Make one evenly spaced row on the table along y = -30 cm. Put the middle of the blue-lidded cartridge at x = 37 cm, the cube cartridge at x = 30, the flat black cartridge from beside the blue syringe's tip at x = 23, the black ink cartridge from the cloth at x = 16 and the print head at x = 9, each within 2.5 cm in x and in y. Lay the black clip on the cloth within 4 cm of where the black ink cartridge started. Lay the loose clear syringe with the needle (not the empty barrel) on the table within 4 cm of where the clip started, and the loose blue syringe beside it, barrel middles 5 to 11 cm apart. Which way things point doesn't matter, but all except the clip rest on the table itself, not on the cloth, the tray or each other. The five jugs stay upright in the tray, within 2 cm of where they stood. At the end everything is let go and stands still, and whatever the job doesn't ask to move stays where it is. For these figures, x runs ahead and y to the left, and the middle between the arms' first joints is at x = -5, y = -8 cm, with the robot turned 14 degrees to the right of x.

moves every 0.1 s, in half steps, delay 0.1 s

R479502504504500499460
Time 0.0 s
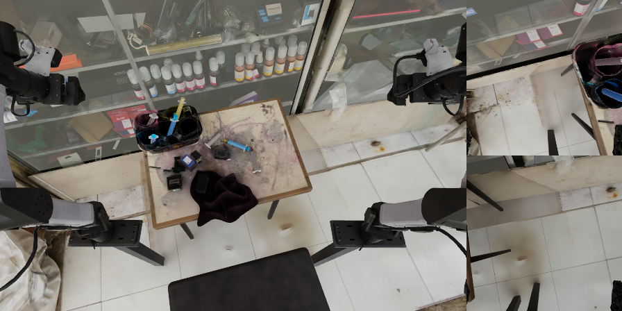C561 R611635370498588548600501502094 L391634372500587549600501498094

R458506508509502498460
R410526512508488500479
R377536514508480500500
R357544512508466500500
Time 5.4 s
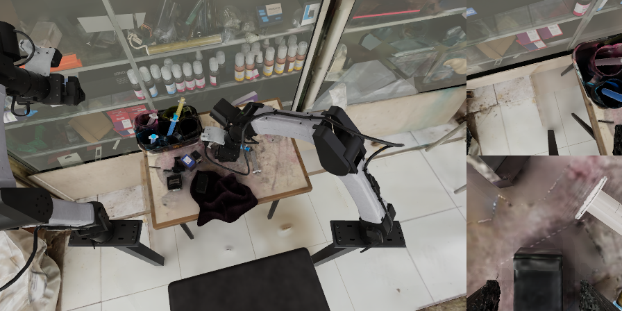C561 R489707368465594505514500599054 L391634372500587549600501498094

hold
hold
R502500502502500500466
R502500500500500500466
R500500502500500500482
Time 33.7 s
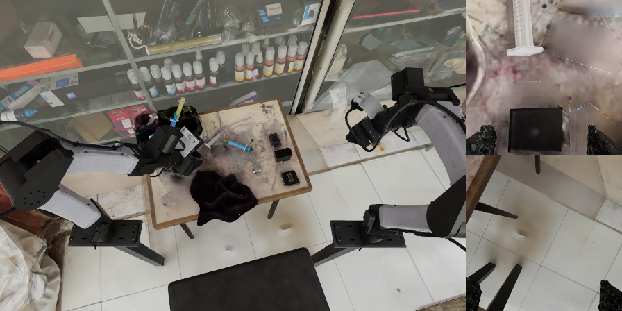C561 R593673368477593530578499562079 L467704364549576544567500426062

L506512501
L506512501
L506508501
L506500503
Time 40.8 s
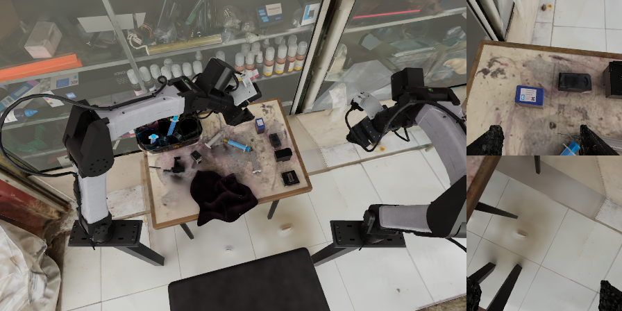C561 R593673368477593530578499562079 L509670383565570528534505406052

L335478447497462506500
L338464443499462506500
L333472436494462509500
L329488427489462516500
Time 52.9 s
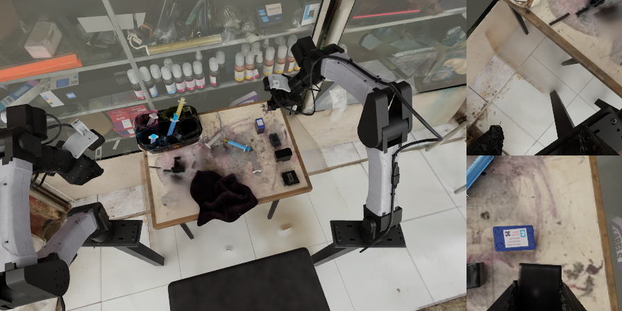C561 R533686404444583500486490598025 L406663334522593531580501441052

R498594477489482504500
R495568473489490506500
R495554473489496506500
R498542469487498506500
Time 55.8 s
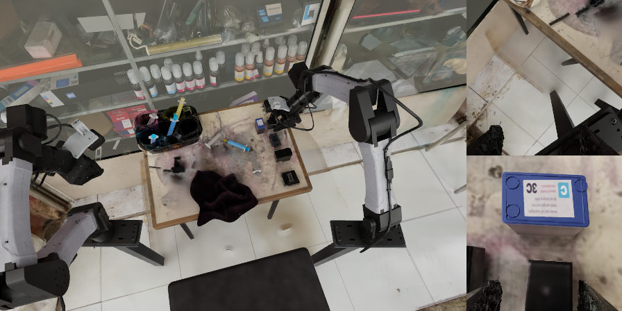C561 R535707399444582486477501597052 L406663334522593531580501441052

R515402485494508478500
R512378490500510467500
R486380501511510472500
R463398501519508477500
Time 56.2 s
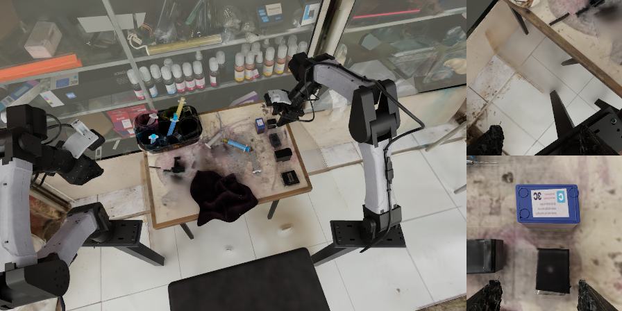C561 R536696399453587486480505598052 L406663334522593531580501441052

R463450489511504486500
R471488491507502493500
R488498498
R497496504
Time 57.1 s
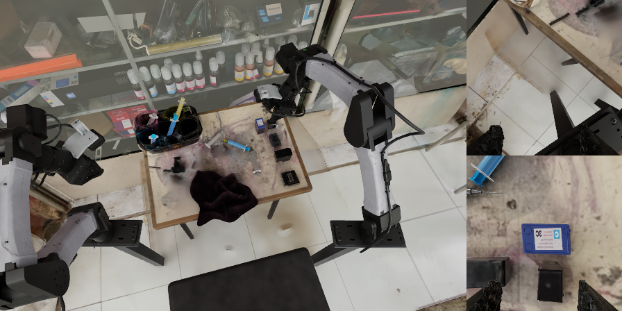C561 R530690397460591490480502598052 L406663334522593531580501441052

R497488507506502503500
R497488507506500503500
R497488507
R497494504
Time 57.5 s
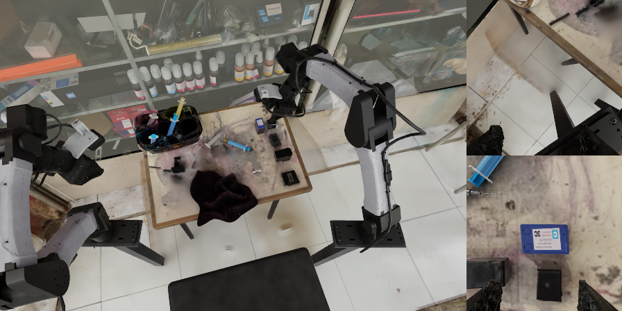C561 R530689397459591491480501598052 L406663334522593531580501441052

hold
hold
R488516512506500503520
R476536522509502506520
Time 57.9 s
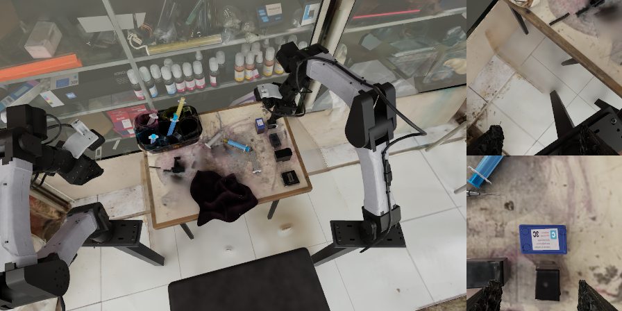C561 R530689398459591492480500598056 L406663334522593531580501441052

R469554514507502503510
R465566504
R466566498500500500500
R471568494
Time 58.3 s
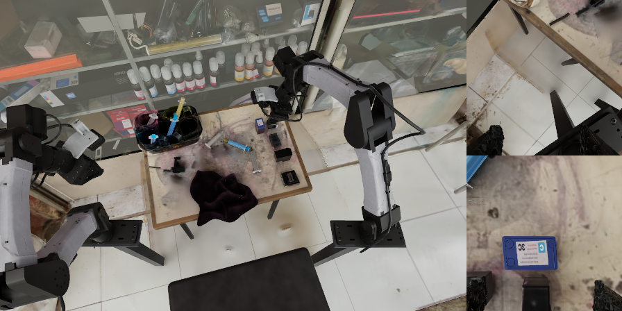C561 R526694399457590496481496598071 L406663334522593531580501441052

R481568494494500497500
R485572491491500496500
R490568490491500494500
R493574484487500493500
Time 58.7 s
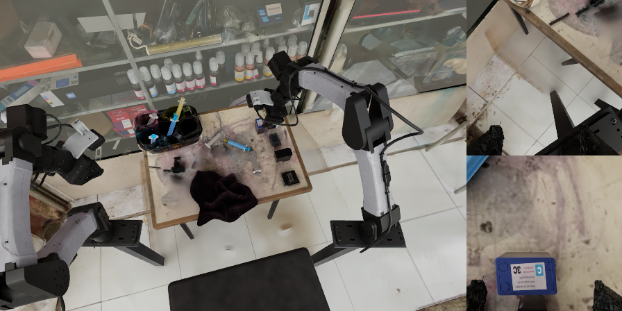C561 R523696399456590498481493598071 L406663334522593531580501441052

R497572483487500492500
R501568486487500492500
R502562488487500493500
R502560488487500493500
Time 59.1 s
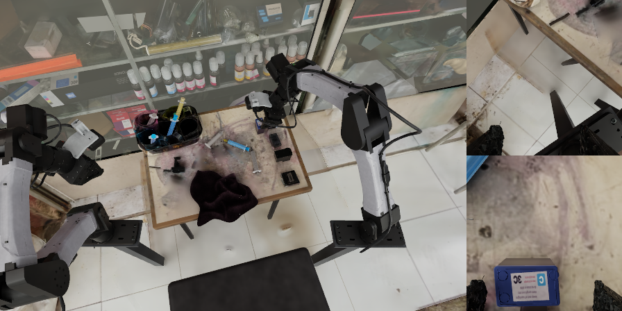C561 R522698398456590497481494598071 L406663334522593531580501441052

R502560488487500493500
R502558488489500494500
R502552488489500494500
R501532492493500497500
R499510496
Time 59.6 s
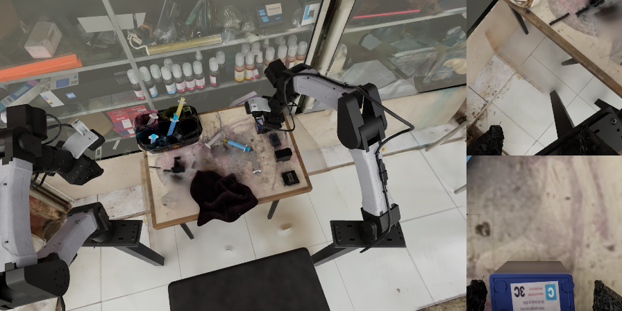C561 R523704397458591493481498598071 L406663334522593531580501441052

hold
R498494500
R498494500
R498494502
R500494502
R500494502
R500494502
R500494502
R500494502
R500494502
R498494502
R498494502
R498496502
R498496502
R498496502
R498496502
R498496502502498500465 L500500500500500500518
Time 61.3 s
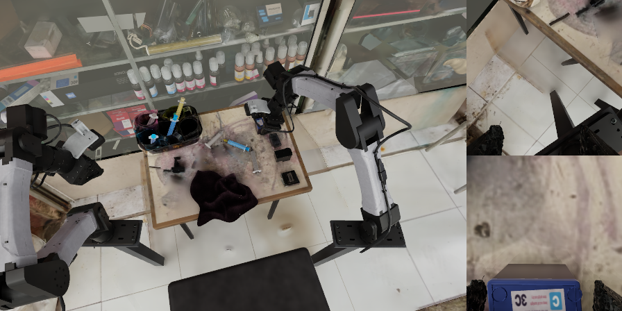C561 R523706397459591492481500598071 L406663334522593531580501441052

R498496502502498500465 L500498500500500500518
R500496502502500500481 L500500500500500500510
R500496502502500500494
R500496502502498500494
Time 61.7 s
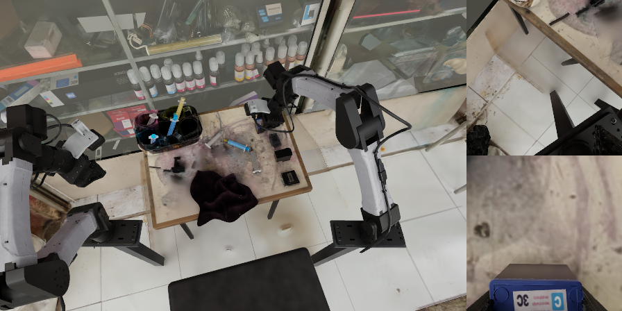C561 R523706397459591492481500598042 L406663334522593531580501441070

R500496500500498500494
R500458502500508500504
R501422504500518500500
R502406511502542502500
R504396513502564502500
R509416516502570500500
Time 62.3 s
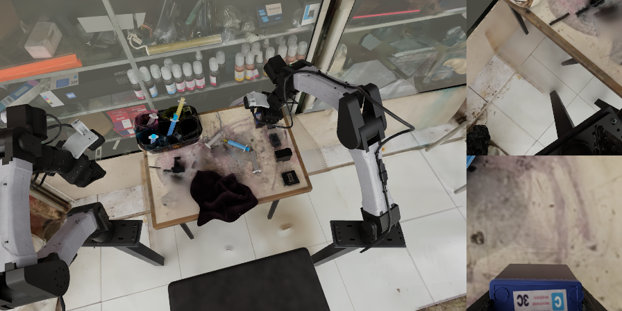C561 R521698399457590498491498600042 L406663334522593531580501441070

R515452517498570500500
R520488532496576497500
R526504544496584497500
R528502556498596498500 L493498505500488502500
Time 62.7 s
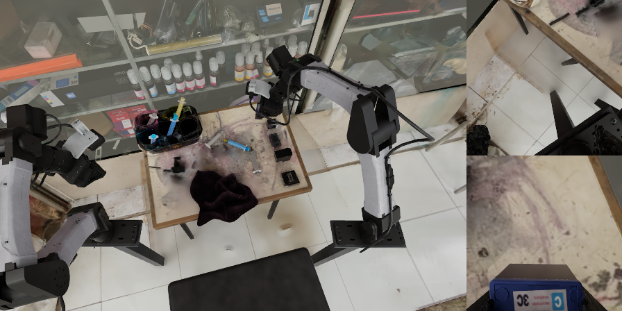C561 R522690401458590510523500597042 L406663334522593531580501441070

R529496562502604500500 L486496510502476502500
R529492564506604501500 L503504529502450500500
R529494560508602501500 L524510547506430501500
R528500556510596502500 L582520562512420492500
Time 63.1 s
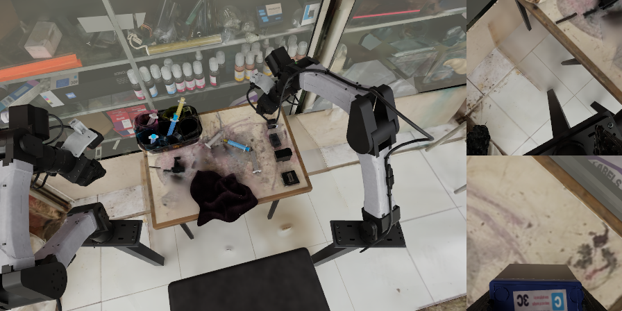C561 R525692408467591524563503578042 L407664335518593531586500449070

R527506554510590502500 L618522575519406485500
R523520551510584502500 L653532572518404481500
R519534548510580502500 L687544566514408478500
R511550541508568500500 L704562561512416482500
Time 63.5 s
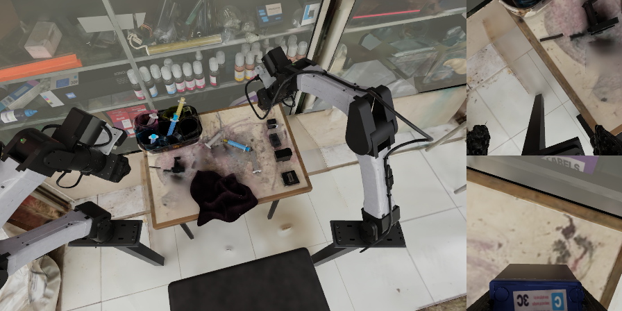C561 R528692413478591535588503547042 L422668338513594532594499466070

R504564533508558500500 L707572557509422483500
R501562527509536498500 L660576559513436486500
R501556525509518498500 L607560567517450485500
R509552518507510493500 L556530559519468485500
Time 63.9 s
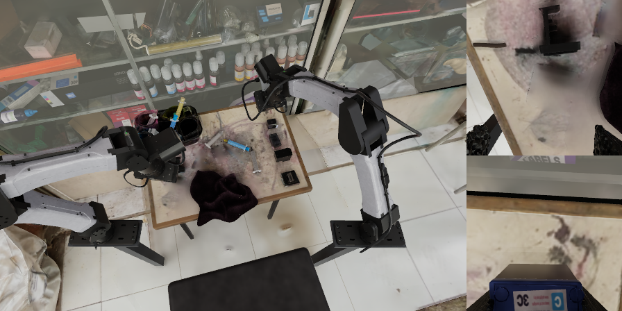C561 R527698414485591539596504528042 L448685341500596528600503491070

R517558509502508490500 L526528544513482496500
R521556506502508490500 L511516530510488500500
R519548506502508490500 L501512525510492502500
R519540508504508491500 L498508520509494504500
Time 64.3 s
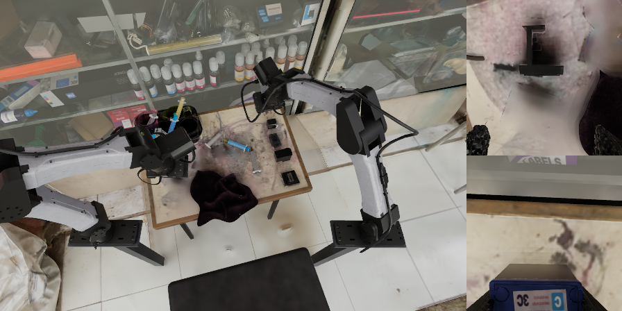C561 R526701415485591540596504527042 L452689345501595530600499500070

R516532511503508493500 L499506518509494504500
R516532511503508493500 L499504518509496504500
R517532509503508493500 L499504518509496504500
R515530507501506492500 L499504514507496503500
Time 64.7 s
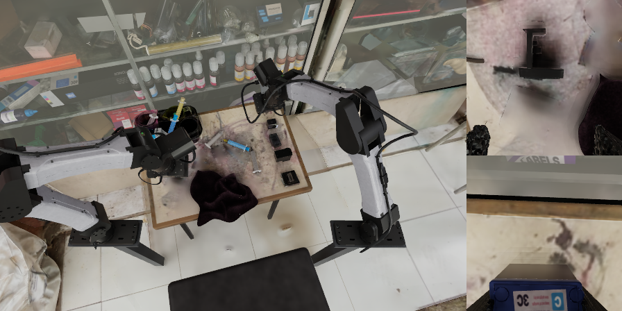C561 R527702415486590540597503526042 L453690346500595532600500501070

R511524504501504494500 L498504510
R507510505 L499502504
R504498503
R502494502
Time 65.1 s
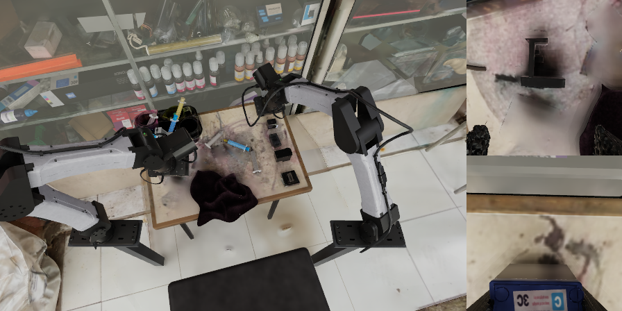C561 R529706416490591541597500524042 L452690347498594534600501503070

R500496500
hold
R500496500
R500496500
hold
R500496500
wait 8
R500496498500500500527
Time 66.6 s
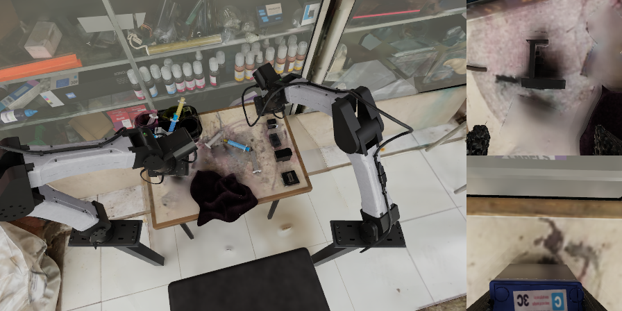C561 R529706416490590541597500524042 L452690348498594535600501503070

R500496498500500500527
R500496498500500500517
hold
hold
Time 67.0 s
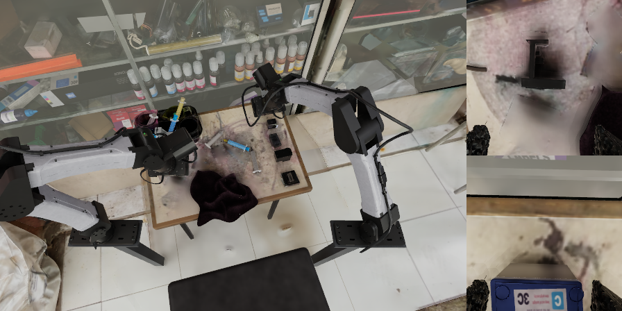C561 R529706416490590541597500524069 L452690348498594535600501503070

hold
R509468485494500497500 L515522517501504494500
R517440473489498492500 L530544534506508489500
R516372479494492497500 L526564537504508491500
R508306491507488505500 L517566538503508493500
R524278482520478514500 L512554533503506494500
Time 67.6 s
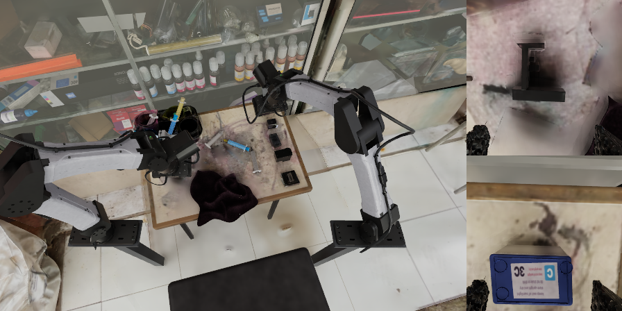C561 R530700414492592537597498525069 L453698350499594534600501502070

R546284462525470517500 L509544528503506494500
R592360424517464509500 L505532519500504498500
R618436402506458499500 L500524512500502500500
R629500386496454491500 L500514510
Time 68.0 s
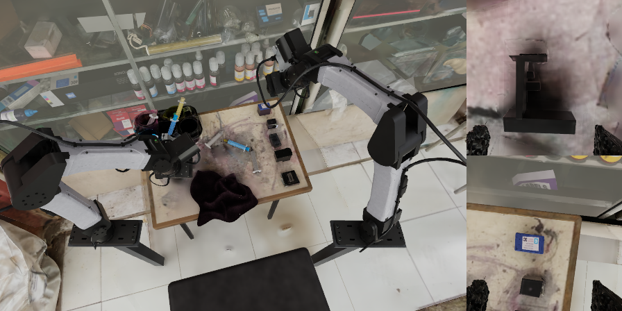C561 R540668407482586548594501534069 L453706352498594534600501502070

R623518389494448491500 L501506506
R616512390495448493500 L501502506
R615502387497446495500 L501502506
R613502385495450495500 L501502506
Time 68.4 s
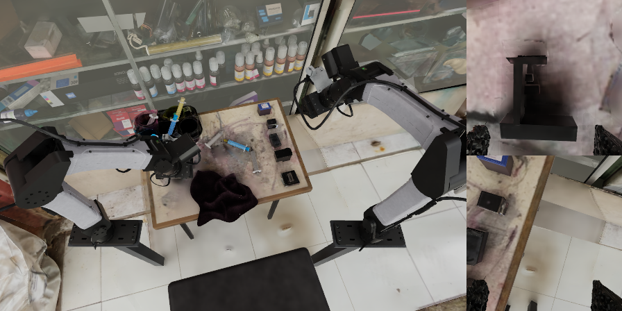C561 R564670389480590540587497549069 L453707353498594534600501502070

R612510381489454496500 L501502506
R597518396486464497500 L499502504
R583522408484472499500
R555522435485482503500
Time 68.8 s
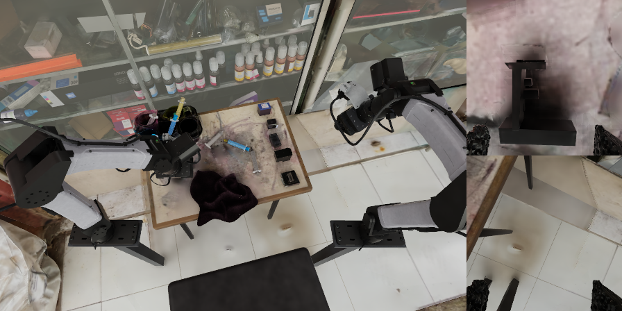C561 R586670375480591536581494559069 L453707353499594534600501502070

R535520456489492506500
R509516471491492506500
R494510477495492507500
R487504481495492507500
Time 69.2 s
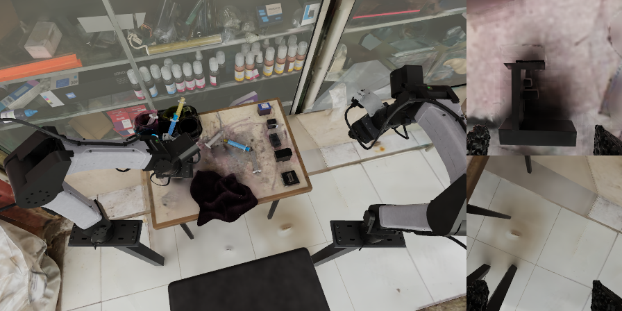C561 R594672370481593532580495560069 L453707353499594534600501501070

R487504483497492507500
R487504483496494509500
R486504485496494509500
R488504486497494507500
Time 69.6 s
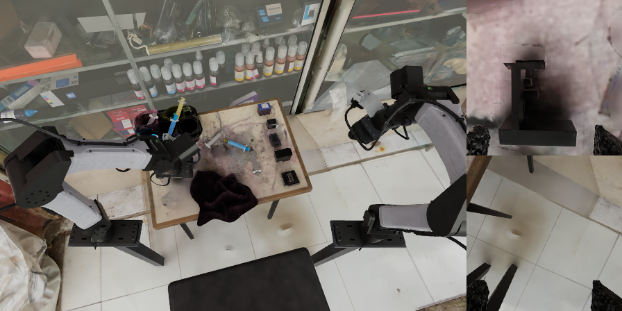C561 R594673369480593532579496561069 L453707353499594534600501501070

R492502490497496506500
R495502495
hold
hold
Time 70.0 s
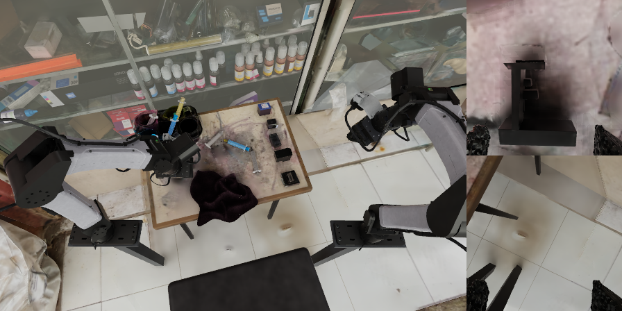C561 R593673368476592530578499563069 L453707353499594534600501501070

hold
hold
L500500500500500500466
L500500500500500500466
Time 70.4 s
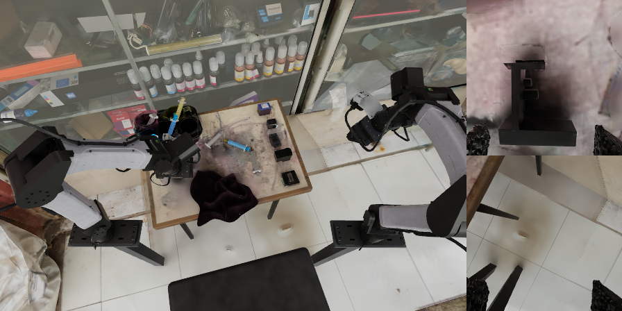C561 R592673368476592530578499563069 L453707353499594534600501501062

L500500500500500500483
L500500500500500500492
L500500500500500500492
L500500500500500500492
L491472492497502504490
L482446486495504505490
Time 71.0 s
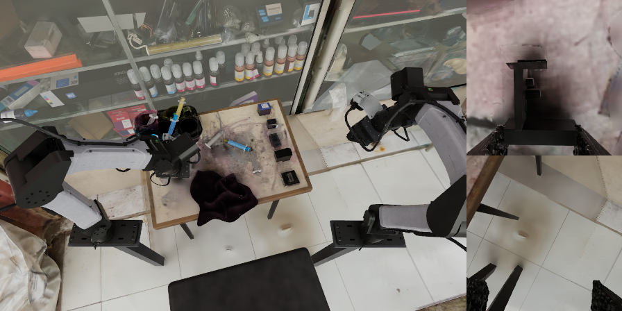C561 R592673368476592530578499563069 L453707353499594534600501501045

L499424482497516504490
L520408481500526500490
L563422459503550494490
L593444430503572494490
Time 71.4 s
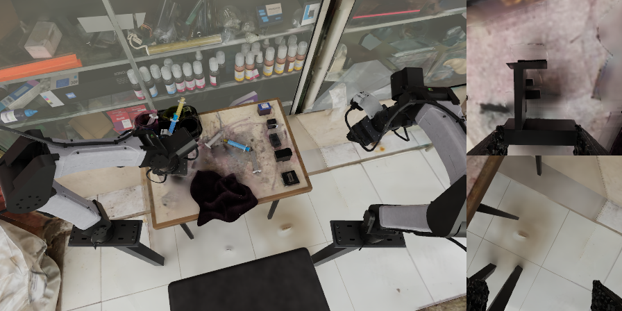C561 R592673368476592530578499563069 L453699352500594533600501495045

L607468408503578494490
L610478411504574491490
L589496437504550489490
L573514461504532489490
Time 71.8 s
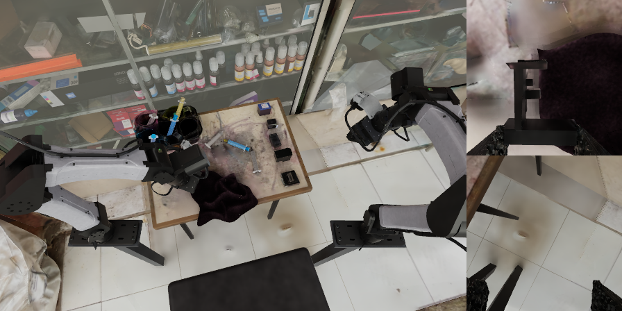C561 R592673368476592530578499563069 L464698340510595531593502463045

L546526482503516493490
L526532491503510494490
L510528492502506498490
L506522491502506500490
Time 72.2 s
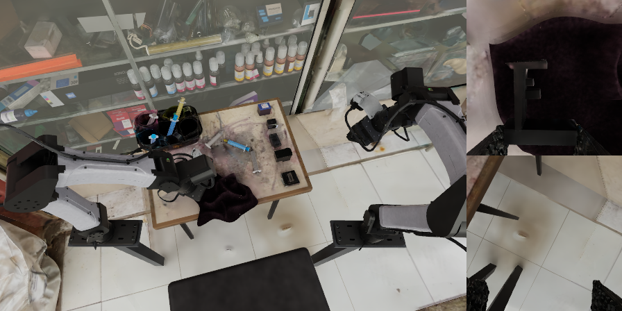C561 R592673368476592530578499563069 L470702336515594530588501453045

L511510494
L513502494502506498490
L513498494502506498490
L511498494502506498490
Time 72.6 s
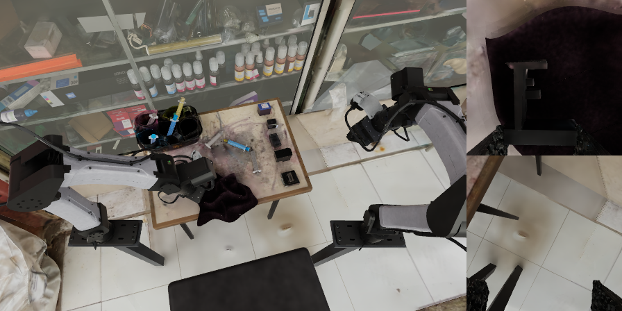C561 R592673368476592530578499563069 L470704335515595529588501453045

L511498494
L511498494
L509498496
L507498497
L504498501
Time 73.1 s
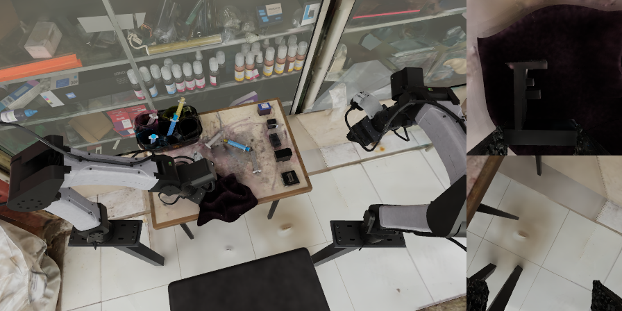C561 R592673368476592530578499563069 L471705335516594529587501451045

hold
hold
hold
L500500502500498500514
L500500502500498500513
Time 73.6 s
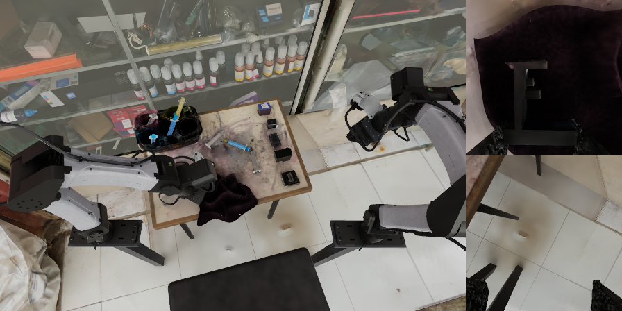C561 R592673368476592530578500563069 L471704334516594529587501450046

L502498502500498500509
L502498502
hold
hold
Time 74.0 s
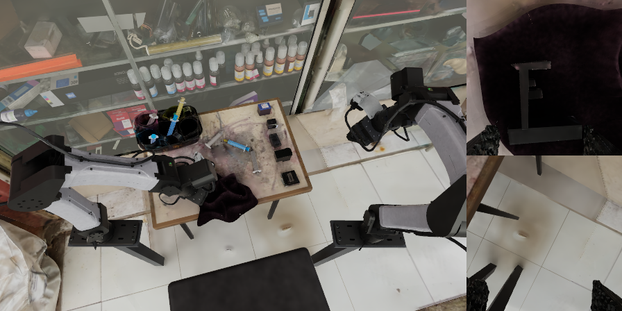C561 R592673368476592530578500563069 L471705334516594529587501450057

L491468496499504504500
L481440490499508508500
L502418502499534506500
L518406514502558502500
L542420545505590497500
L556440572507614493500
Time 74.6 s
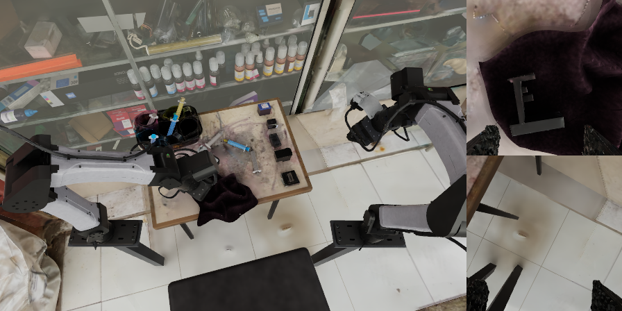C561 R592673368476592530578499563069 L475695337520594528578502437057

L552464581507628493500
L555484574507636493500
L552496561502638490500
L549496554500638488500
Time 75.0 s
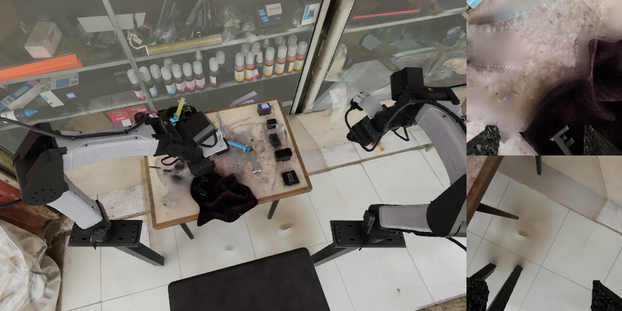C561 R593673368476592530578499563069 L480690352531593517537505407057

L544492559494630487500
L538492558490622488500
L539496564490600488500
L536498566488578488500
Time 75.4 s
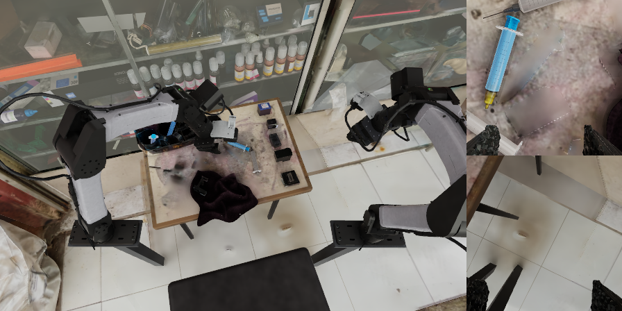C561 R593673368476592530578499563069 L489690370539592499481507402057

L528506546490548490500
L523512531489524492500
L504510499487510495500
L500502488485506495500
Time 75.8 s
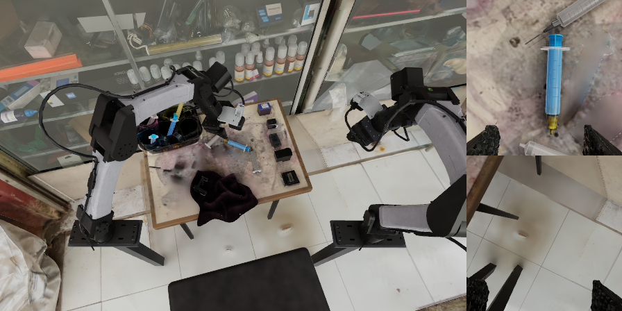C561 R593673368476592530578499563069 L496692383541591493461511409057

L495498483485504495500
L497496485485504495500
L497498485487502495500
L496498487487502495500
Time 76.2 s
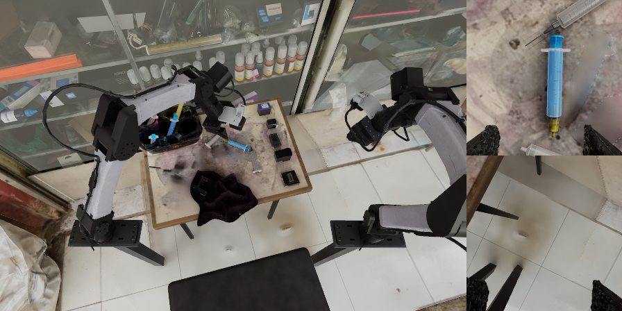C561 R593673368476592530578499563069 L496692383541591492459510409057

L494500487488502498500
L496502489490502498500
L500502492494502499500
L501500496
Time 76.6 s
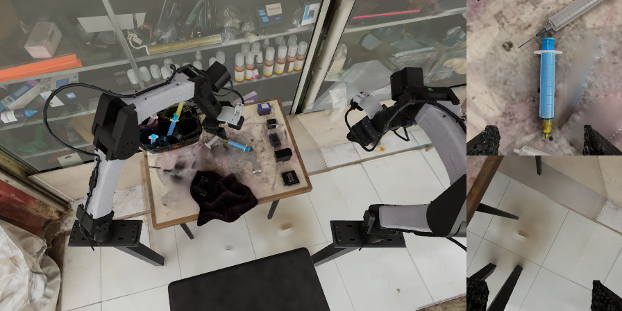C561 R593673368476592530578499563069 L496692381542590487459506409057

hold
hold
hold
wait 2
L514524499500498502484
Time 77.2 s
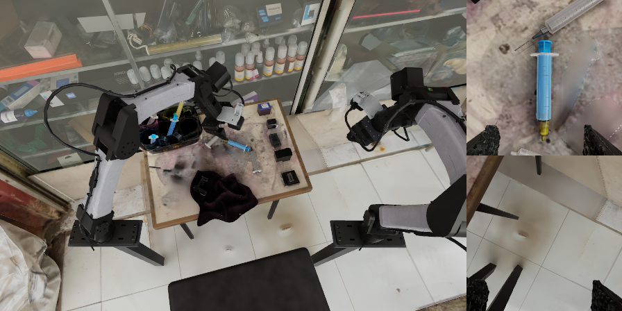C561 R593673368476592530578499563069 L496692381543589486458506409057

L527548497499496506484
L538566493499496506491
L542572492499496506500
L543558490
